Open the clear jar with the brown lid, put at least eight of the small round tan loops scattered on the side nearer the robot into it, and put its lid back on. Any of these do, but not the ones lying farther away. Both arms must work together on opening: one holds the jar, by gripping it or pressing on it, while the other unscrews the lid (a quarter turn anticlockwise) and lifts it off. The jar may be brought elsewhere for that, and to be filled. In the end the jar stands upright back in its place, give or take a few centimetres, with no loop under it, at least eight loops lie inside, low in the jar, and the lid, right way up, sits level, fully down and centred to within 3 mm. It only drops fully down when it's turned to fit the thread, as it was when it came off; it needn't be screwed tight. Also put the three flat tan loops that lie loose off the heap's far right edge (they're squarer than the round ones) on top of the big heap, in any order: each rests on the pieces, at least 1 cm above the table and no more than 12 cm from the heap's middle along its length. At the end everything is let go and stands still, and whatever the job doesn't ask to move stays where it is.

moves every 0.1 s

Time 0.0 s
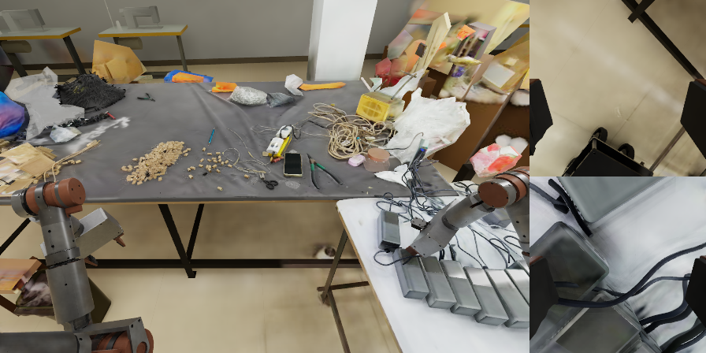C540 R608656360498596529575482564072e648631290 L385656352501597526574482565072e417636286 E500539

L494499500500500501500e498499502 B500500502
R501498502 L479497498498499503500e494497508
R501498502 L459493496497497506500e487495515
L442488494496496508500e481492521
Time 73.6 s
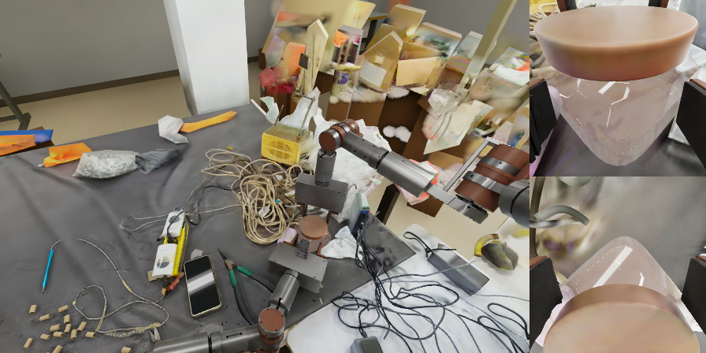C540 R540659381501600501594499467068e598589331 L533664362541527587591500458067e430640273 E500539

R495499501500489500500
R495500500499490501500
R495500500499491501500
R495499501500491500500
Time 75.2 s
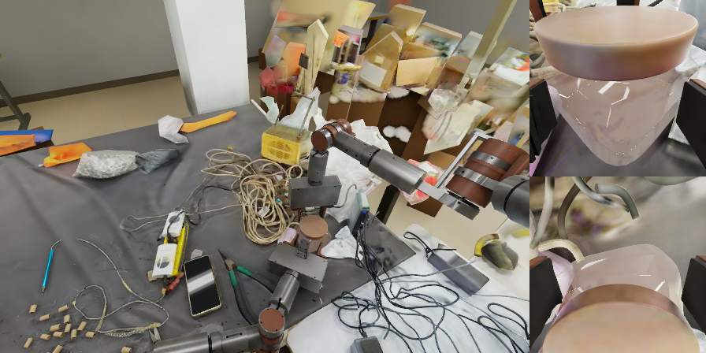C540 R535659382501600501599499512068e593586331 L533664362541527587591500458067e430640273 E500539

R497500499500495500500
R497500499500497500500
hold
hold
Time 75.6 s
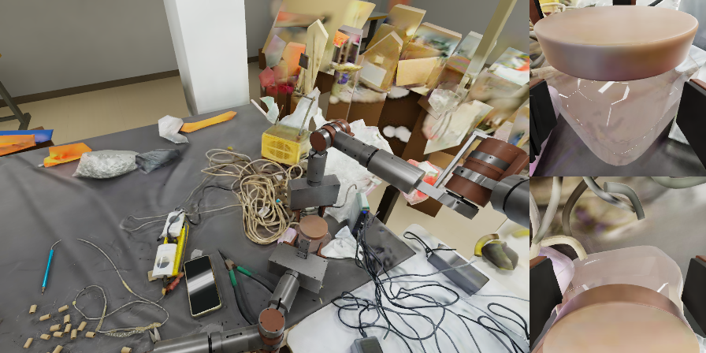C540 R535659382501600501599499516068e593586331 L533664362541527587591500458067e430640273 E500539

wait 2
R500496500
R500492500
R500491501
R500491501
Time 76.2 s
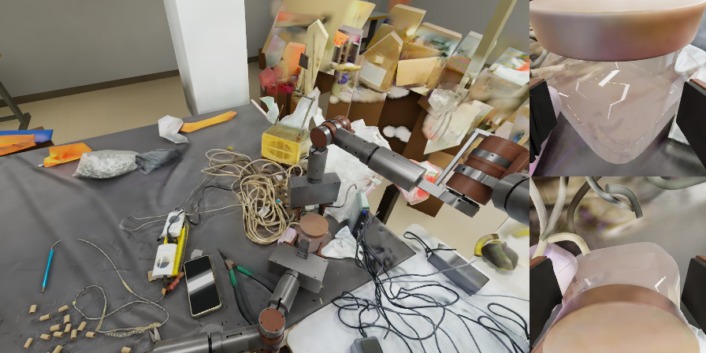C540 R535657382501600500599499516068e593585331 L533664362541527587591500458067e430640273 E500539

R499489501
R500487501
R500486501
R500489501
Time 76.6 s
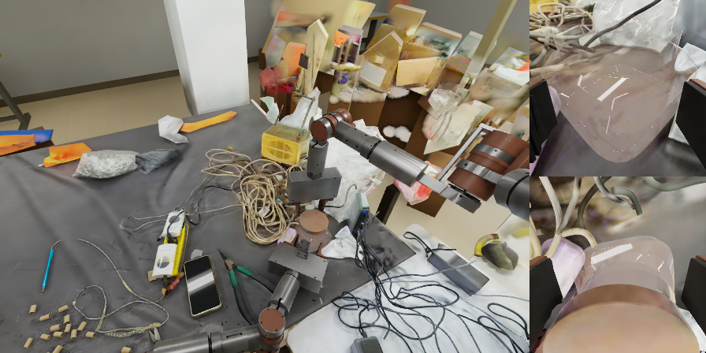C540 R534651381501600500599500516068e593582332 L533664362541527587590500457067e430640273 E500539

R500495501
hold
hold
hold
L499499498500500500514
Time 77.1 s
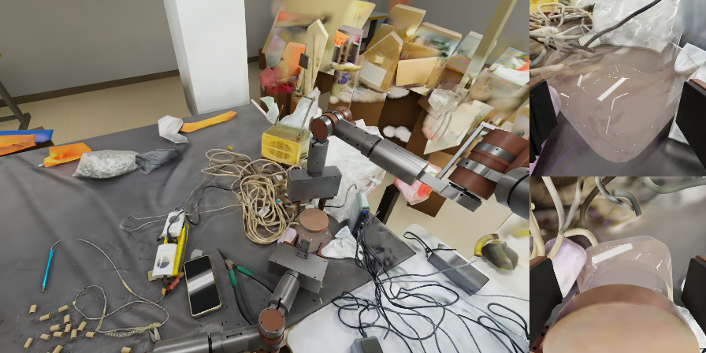C540 R534651382500600500599500516068e593582332 L533664362541527587590500457069e430640273 E500539

L499498497500500500505
L499498498
hold
L498496496
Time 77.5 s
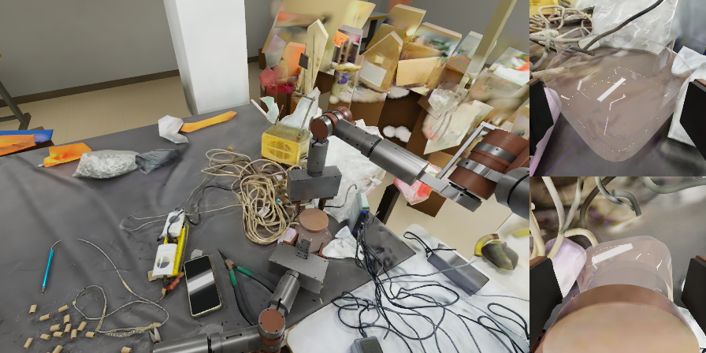C540 R534651382500600500599500516068e593582332 L533662361541527587590500457071e430640272 E500539

L496493492
L497496495
hold
hold
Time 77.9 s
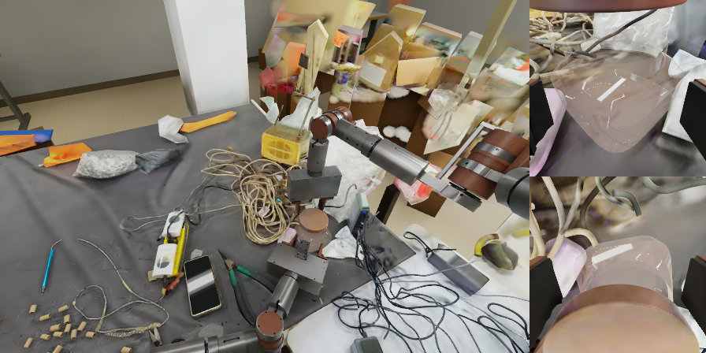C540 R534651382500600500599500516068e593582332 L532661360541527587590500457071e429641270 E500539

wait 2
L499495499e500500500
L495483498498498501500e500500499
L491473493495497502500e501500499
L491471486492498503500e501500499
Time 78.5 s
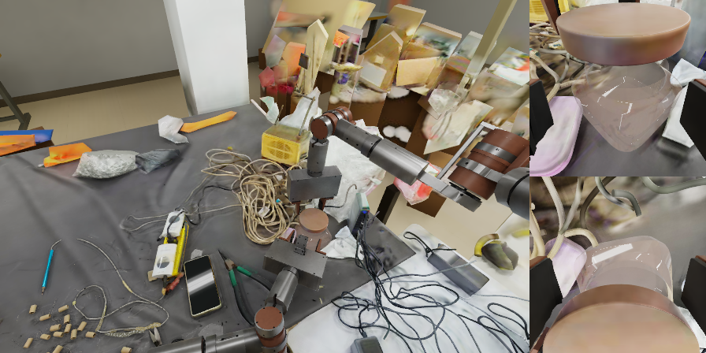C540 R534651382500600500599500516068e593582332 L529653358537533587592501460071e429641270 E500539

L493475479491501503500e502500499
L497481477491504503500e501500498
L499489483494503502500e501500499
L500495493e500500500
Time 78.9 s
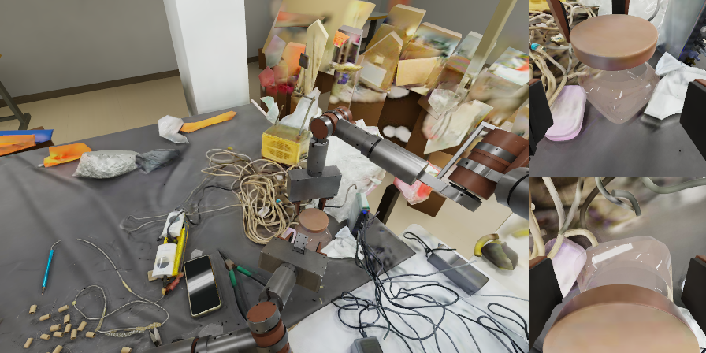C540 R534651382500600500599500516068e593582332 L527646350539543582590500457071e429641270 E500539

hold
hold
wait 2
L496500506500499501500e500499503
L482499521499495504500e500497508
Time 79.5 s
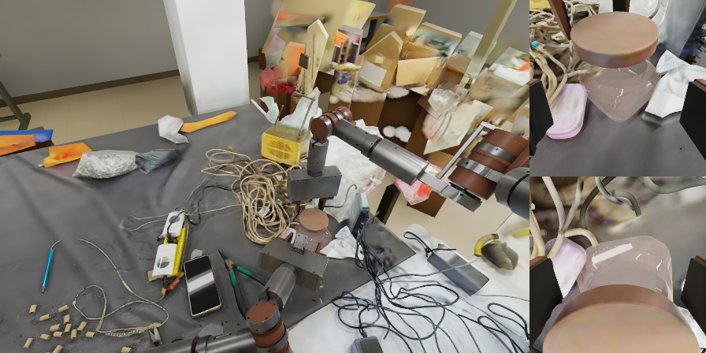C540 R534651382500600500599500516067e593582332 L527647350538544581591500457071e429641270 E500539

L463497539498490507500e500494514
L445494553497487509500e500492519
L430490560495484511500e500489524
L418487561492481512500e501485529
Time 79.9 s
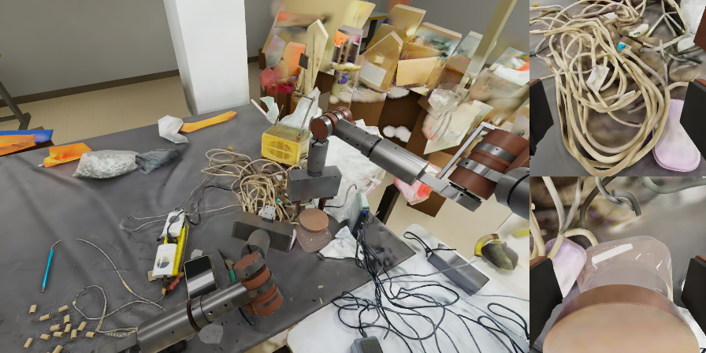C540 R534651382500600500599500516067e593582332 L498645374510555583597514479071e429637279 E500539

L410484556489481511500e502481531
L408483544485482509500e501479532
L408482531482484507500e501477532
L416480517480487504500e502475531
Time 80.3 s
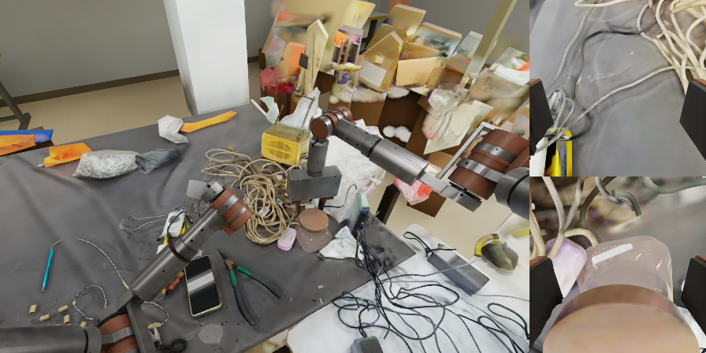C540 R534651382500600500599500516067e593582332 L457639389482574565597526498071e429628293 E500539

L427481504478489500500e503473529
L439481494478493496500e503472527
L453481485479497493500e502473524
L466481480480500490500e503473521
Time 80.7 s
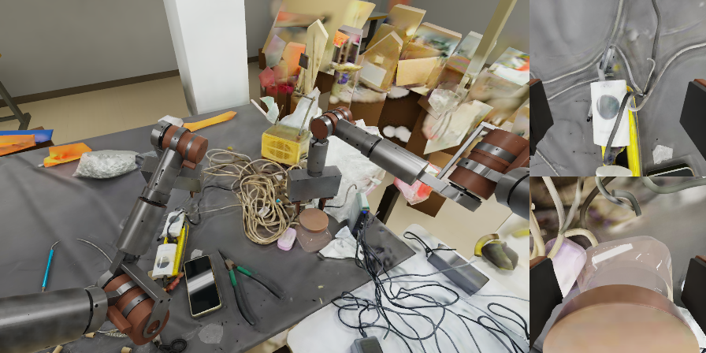C540 R534651382500600500599500516067e593582332 L434632385481591538598521499071e430618303 E500539

L477481479483503489500e503475518
L486482481487504489500e503478514
L492485483490504490500e503482511
L495488487493504492500e502486508
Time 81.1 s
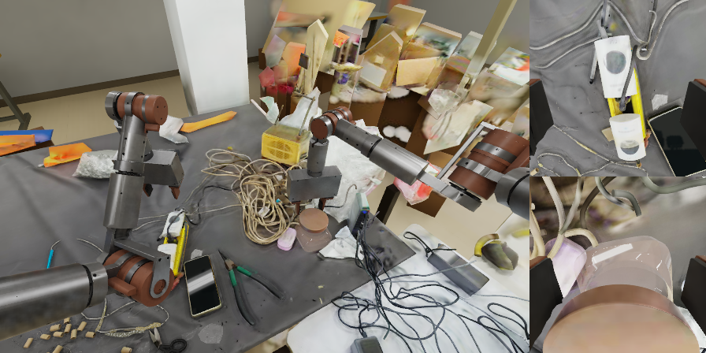C540 R534651382500600500599500516067e593582332 L427625376498598517599504490071e431608309 E500539

L498492493496502495500e501491505
L500497498e500496502
hold
hold
